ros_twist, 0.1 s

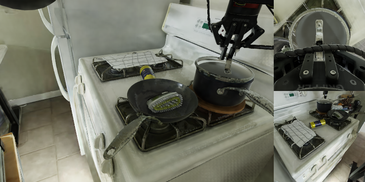R 729 -149 188, -1 2 -100, 65 -76 -2, 16. Camera 234 -372 351, 51 68 -53, 81 -59 3

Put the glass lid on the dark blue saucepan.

twist: {linear: {x: 0.000, y: 0.000, z: 0.000}, angular: {x: 0.00, y: 0.00, z: 0.00}}
gripper: {position: 0.000}
